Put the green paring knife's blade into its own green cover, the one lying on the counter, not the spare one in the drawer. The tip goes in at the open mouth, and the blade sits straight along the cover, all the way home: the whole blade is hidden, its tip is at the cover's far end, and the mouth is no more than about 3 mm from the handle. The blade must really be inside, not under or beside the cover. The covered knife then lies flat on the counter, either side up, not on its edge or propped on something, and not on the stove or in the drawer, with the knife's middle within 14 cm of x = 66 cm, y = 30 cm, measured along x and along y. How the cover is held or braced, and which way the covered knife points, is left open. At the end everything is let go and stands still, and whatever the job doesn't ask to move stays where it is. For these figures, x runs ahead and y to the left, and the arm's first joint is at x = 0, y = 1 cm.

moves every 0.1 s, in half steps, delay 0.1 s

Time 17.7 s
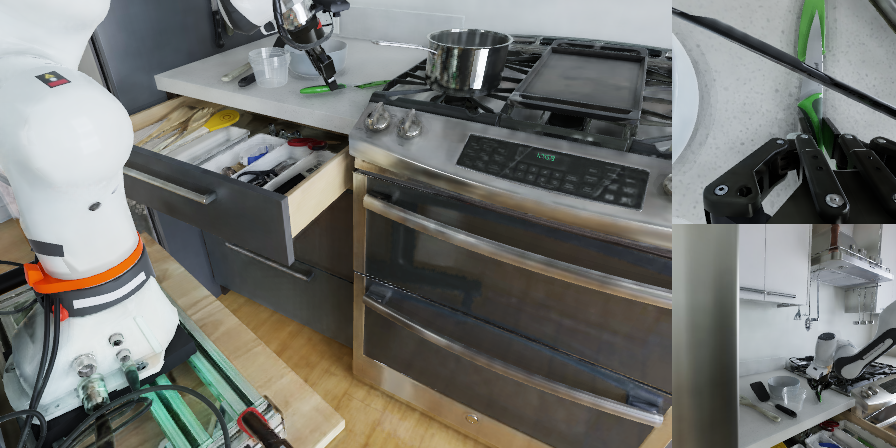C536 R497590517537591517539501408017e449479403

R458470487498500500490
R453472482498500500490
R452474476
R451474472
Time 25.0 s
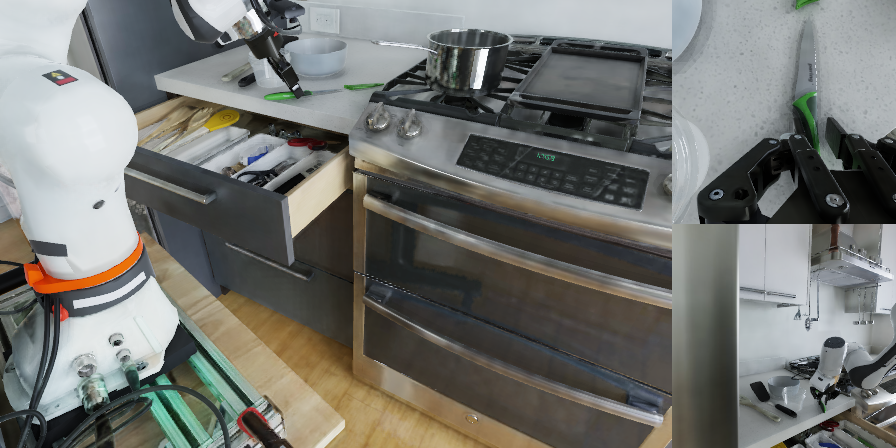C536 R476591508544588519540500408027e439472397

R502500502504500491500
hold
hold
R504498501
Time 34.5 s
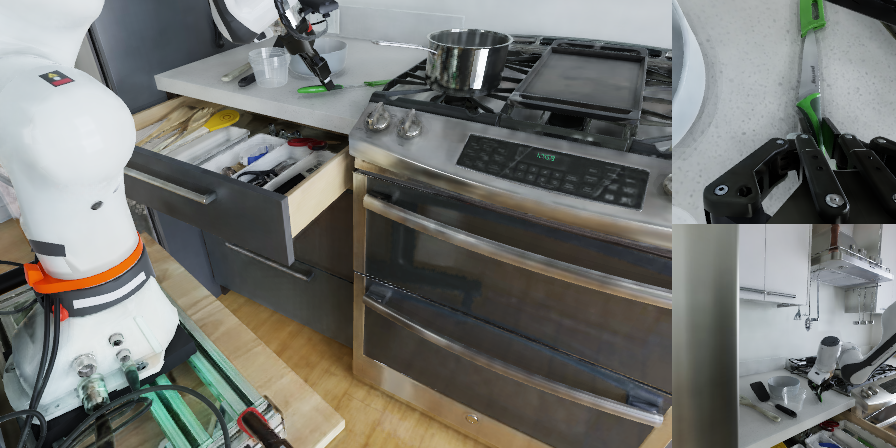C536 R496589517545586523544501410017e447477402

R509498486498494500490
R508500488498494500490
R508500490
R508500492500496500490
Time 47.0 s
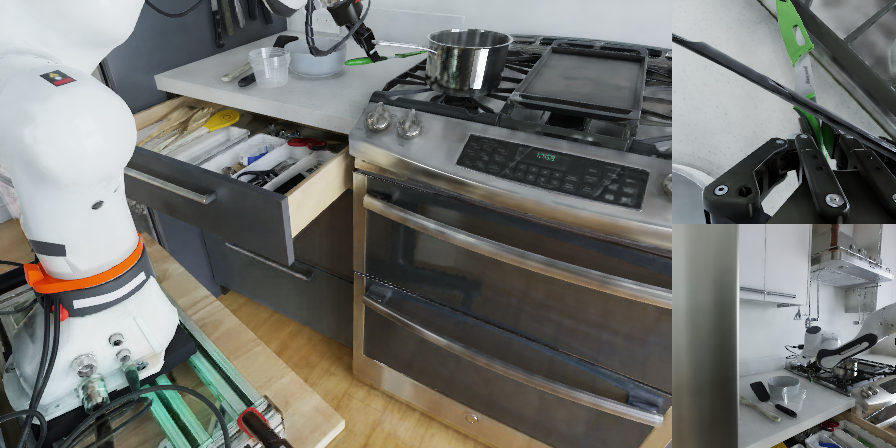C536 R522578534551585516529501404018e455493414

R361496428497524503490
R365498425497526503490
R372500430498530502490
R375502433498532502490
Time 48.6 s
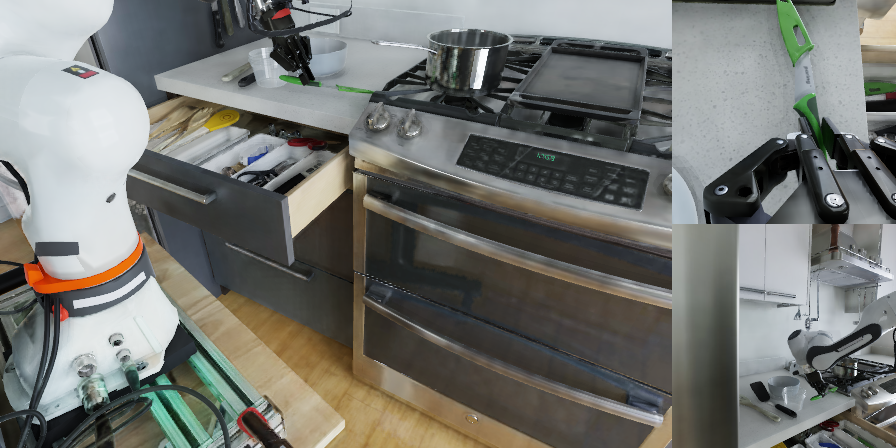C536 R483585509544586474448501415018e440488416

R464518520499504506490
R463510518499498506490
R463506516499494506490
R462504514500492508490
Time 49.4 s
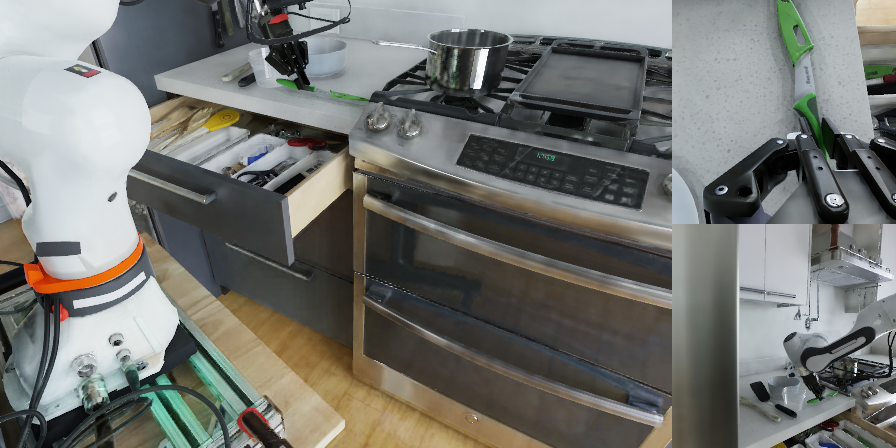C536 R479587511542586473445500416018e439491418

R497502503
hold
hold
hold
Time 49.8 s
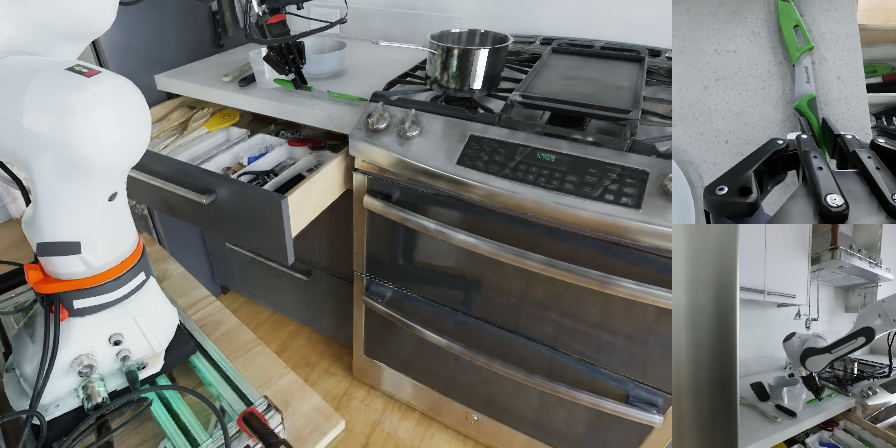C536 R478587511542587473447499415018e439491419

hold
hold
hold
hold
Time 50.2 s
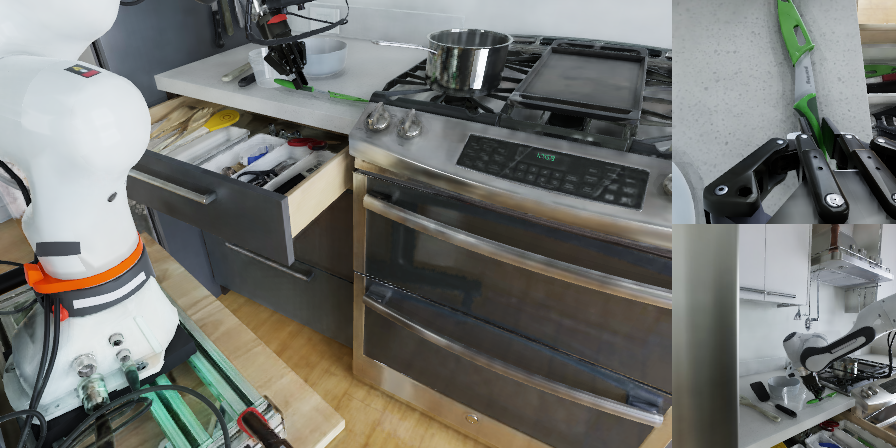C536 R478587511541587473447499416018e440491418

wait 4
R499502494502506498490
R495502489502510498490
R492502483502516498490
R491502477500518498490
R490502472500520498490
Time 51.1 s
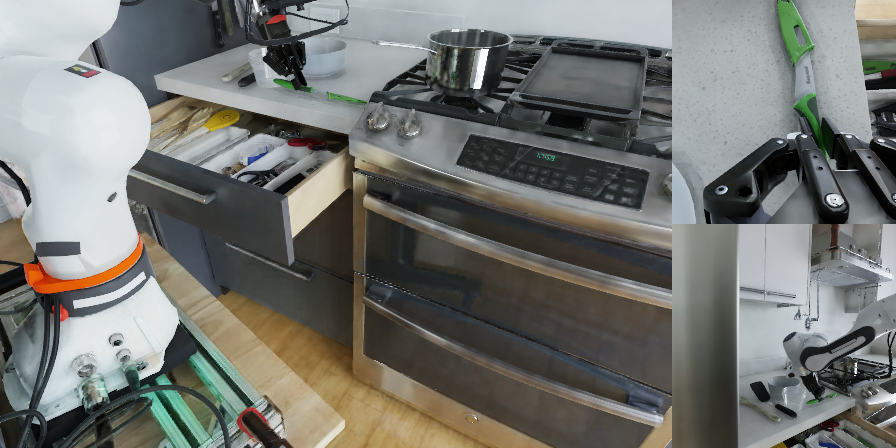C536 R477588511540587472443500418018e440491418

R491500467498522498490
R490500465497522497490
R490498465497522497490
R490498465497522497490
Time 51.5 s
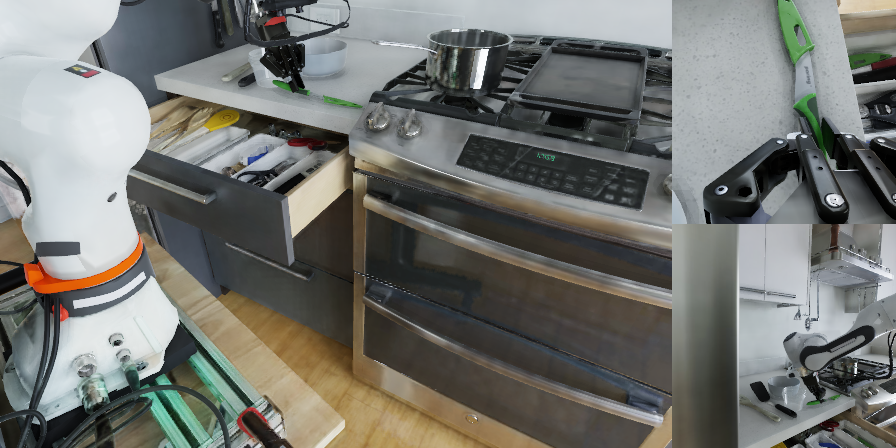C536 R476588509537588470437499422018e440491418

R490498465497522497490
R496498464497520497490
R500498465497518497490
R507498466497514497490
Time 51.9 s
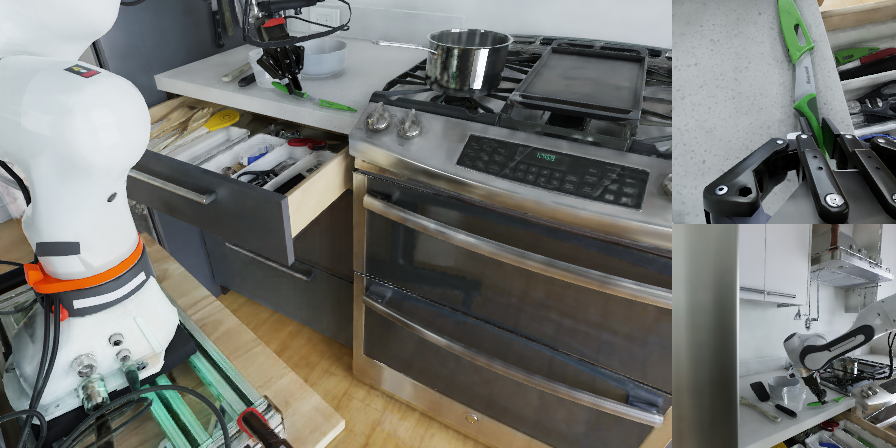C536 R475589506534588466431499428018e440491418

R511498467497510497490
R515498466497506495490
R515498466497506495490
R515498466497504495490
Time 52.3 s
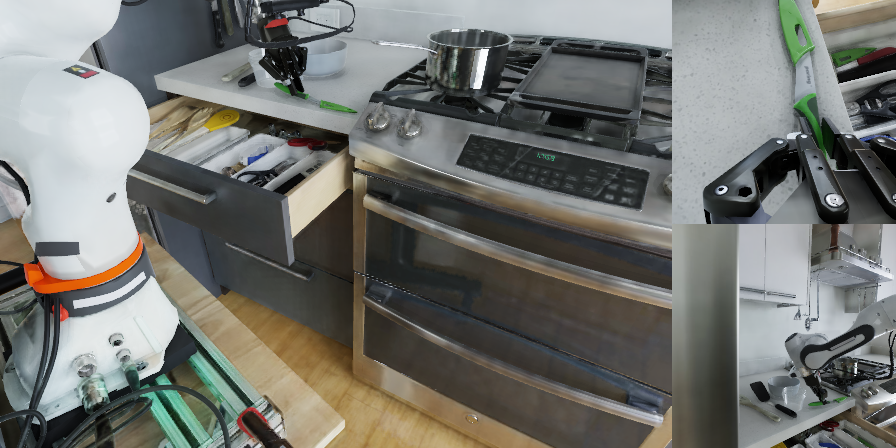C536 R476589505533588465429499430018e441491418

R515498466497504495490
R512496471499500496490
R509496475499496496490
R508494480499492496490
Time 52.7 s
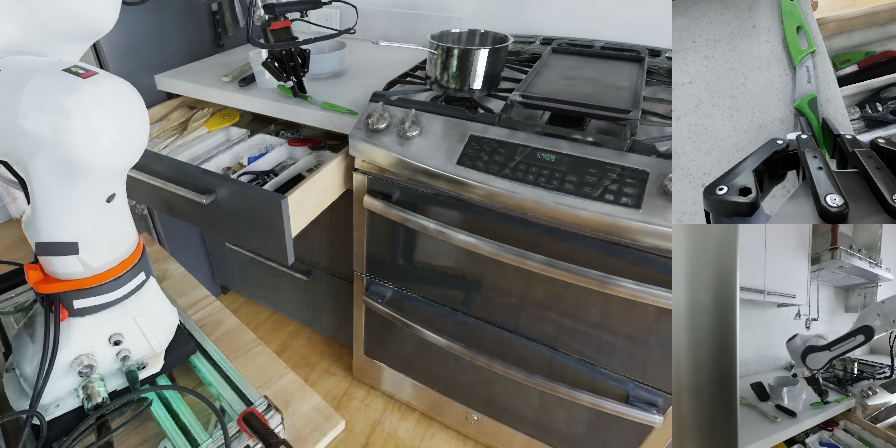C536 R478590504533588464428498430018e441491418

R506494482499488496490
R509494484499484494490
R509494486501484494490
R511494485501482494490
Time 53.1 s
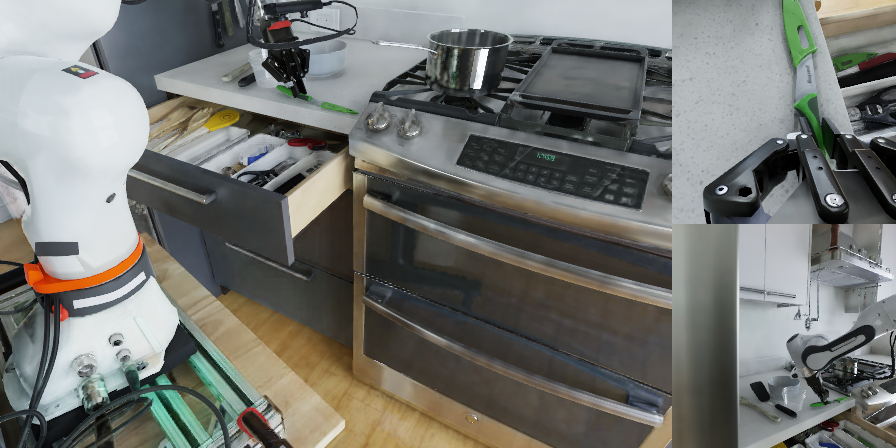C536 R478590504534588466431498427018e441490417

R511492485501482494490
R511490485499482494490
R511490483499482494490
R511490483499486494490
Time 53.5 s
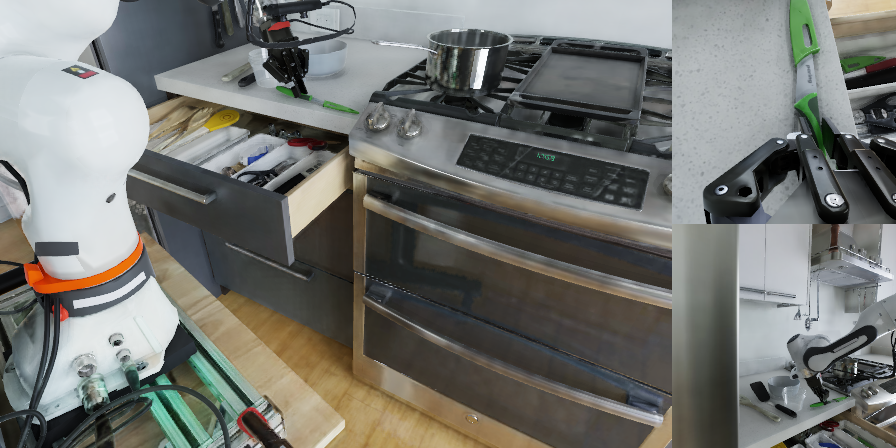C536 R478590505536588468436498423017e441489417

R508490482499490494490
R508490482501492494490
R508490482501494494490
R508490480501494494490
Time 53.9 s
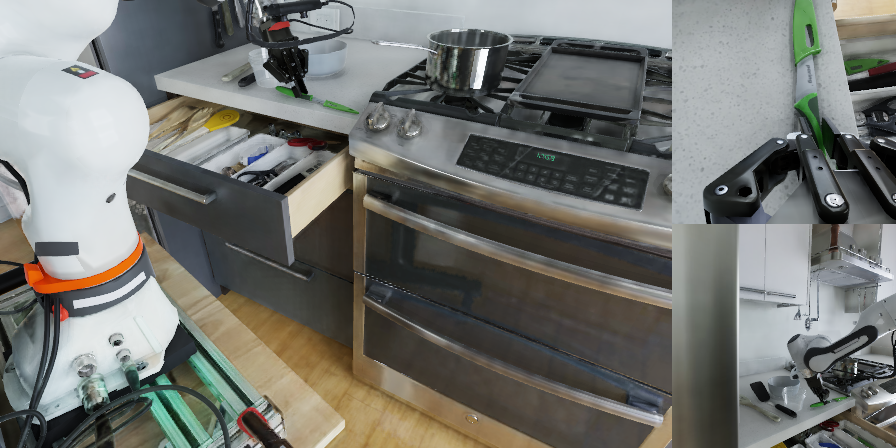C536 R478590505537588470439499421017e441488416

R505492478499496494490
R504496481
R501500485
R501504494
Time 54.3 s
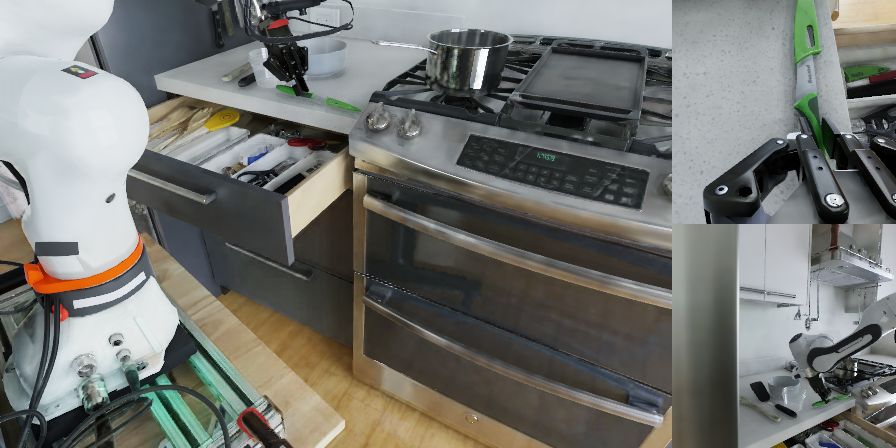C536 R479589503539587470440500420017e440486414

R502504498
R502504502
R503502503
R501500506
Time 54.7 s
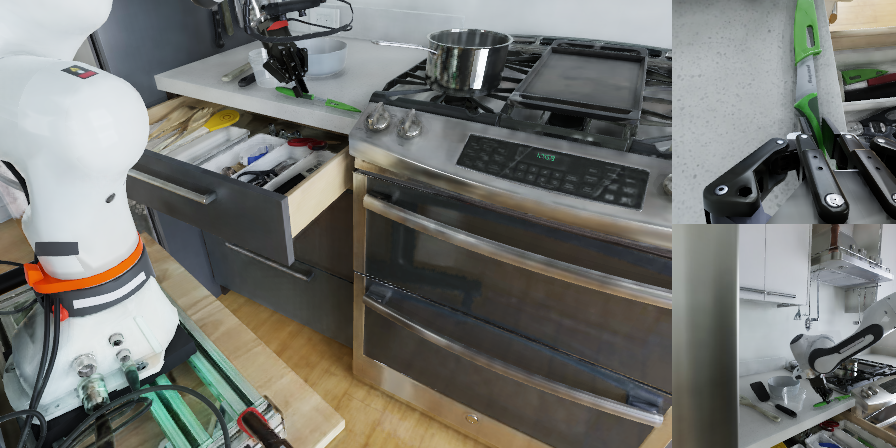C536 R479589502540587470440499420017e440486414

R499500506
R499500506
R499500506
R499500506
R499500506
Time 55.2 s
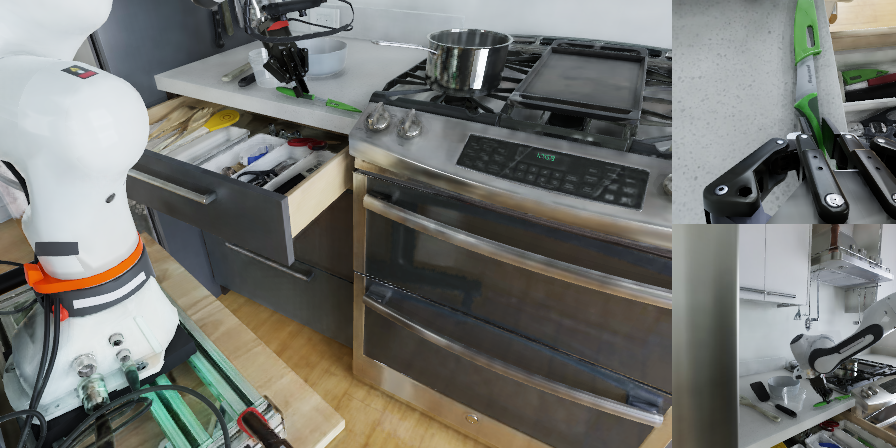C536 R479589502540587470440500420017e440486414

R499500506
R490500508
R482502510
R476502511
R474502512498500502490
R485504514498496502490
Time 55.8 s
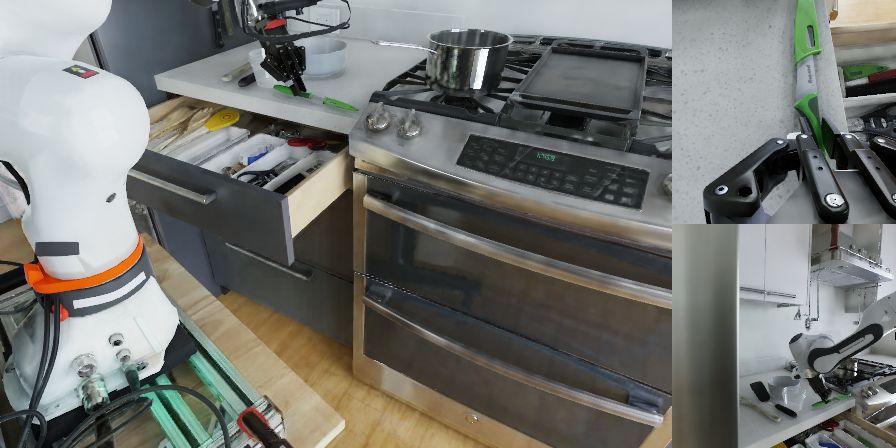C536 R477588504540587471441501420017e439486414

R495506513499492504490
R505506515499486504490
R510508518499482504490
R516508517499480504490
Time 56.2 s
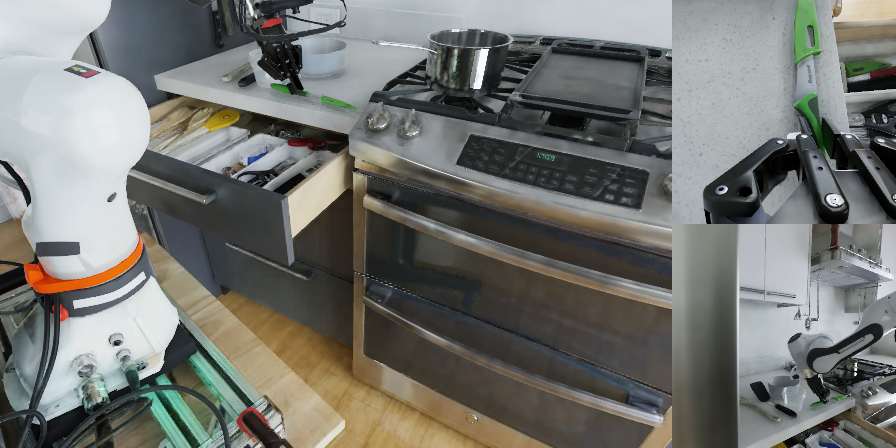C536 R476588506541587474444501417017e439486414

R519510512497480507490
R521510503497486505490
R522510497497490505490
R521510491497494505490
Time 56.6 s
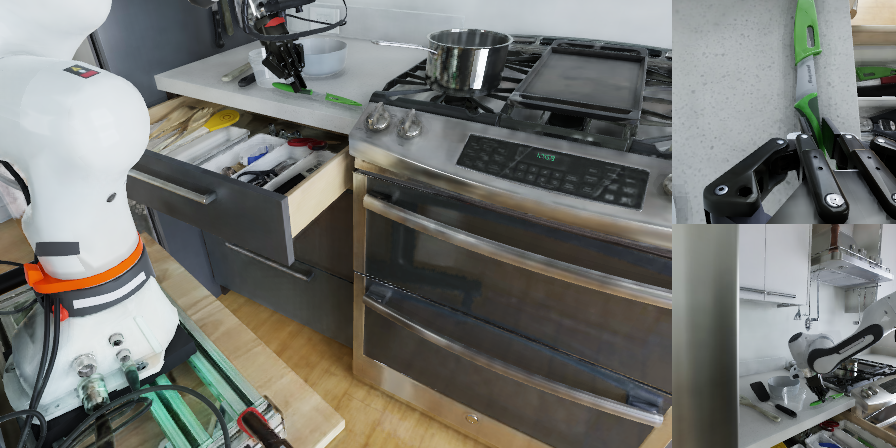C536 R479588507542588476449501414017e439486414

R520510489499494504490
R521512485499494504490
R522512481498496502490
R523510476
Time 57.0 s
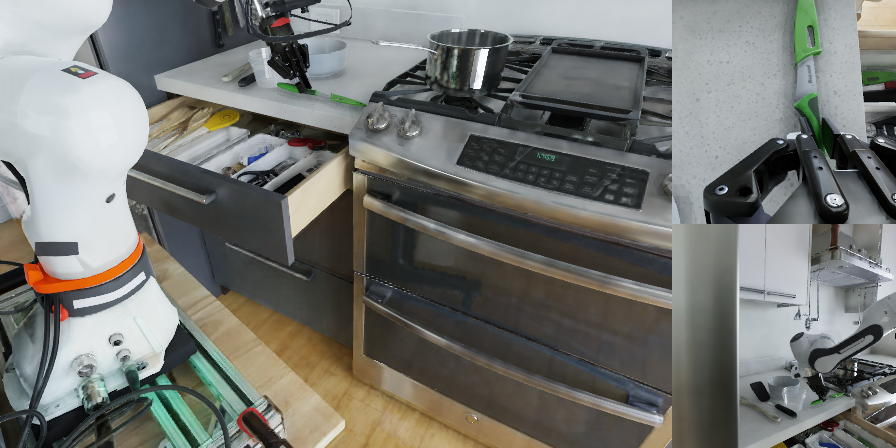C536 R481589507541588476449501414017e440486414

R525508474
R525506474
R525504472497496503490
R524502470497496503490
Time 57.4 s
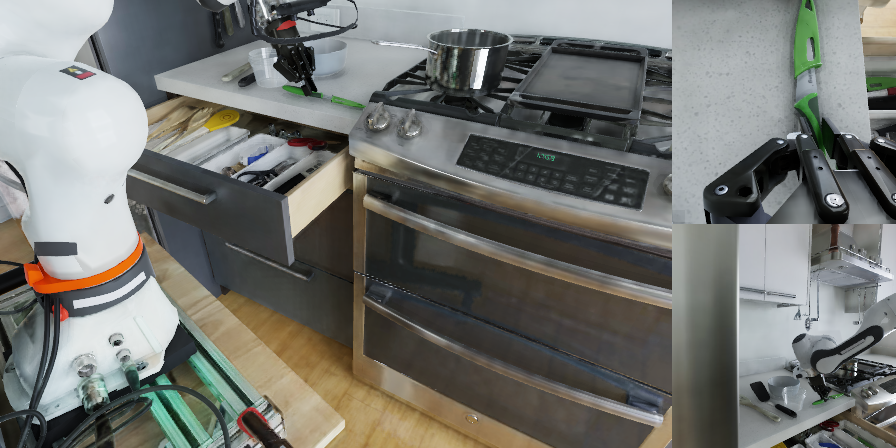C536 R485590506541588476448501414017e442486413

R522500471
R520500471
R518498471
R517498474
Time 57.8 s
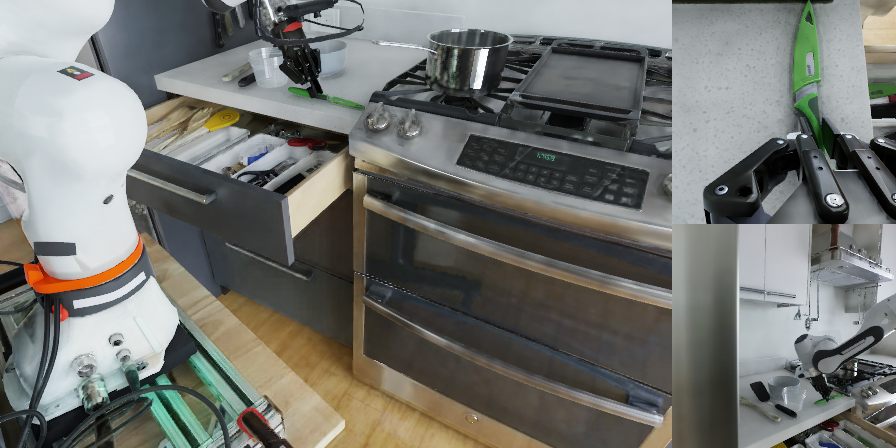C536 R488590504541588475448500415017e443486413

R515498474
R509498477
R507498478
R507498478
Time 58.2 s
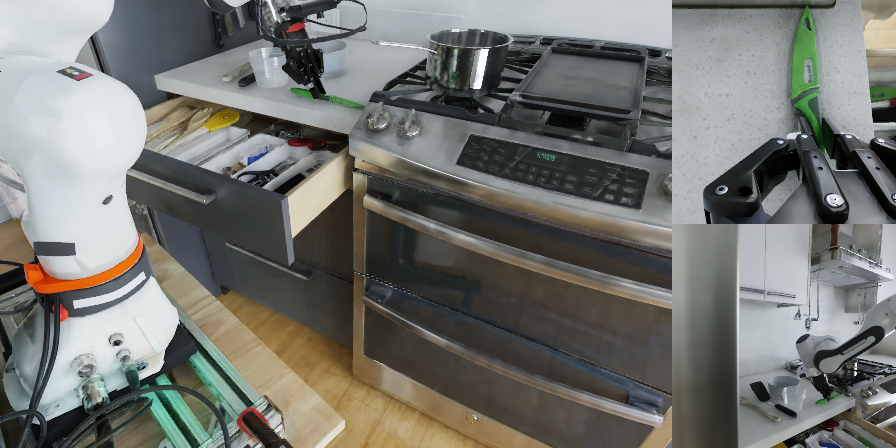C536 R489590503541588476448501415017e443485412

R507496478
R508496480
R508496482
R509498484
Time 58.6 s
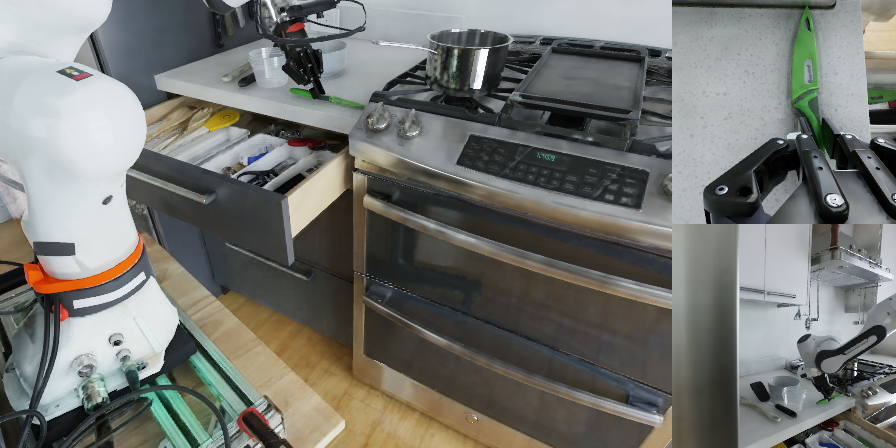C536 R489590502541588477450500413017e443484411

R509500486
R510500488
R508502490
R508502492
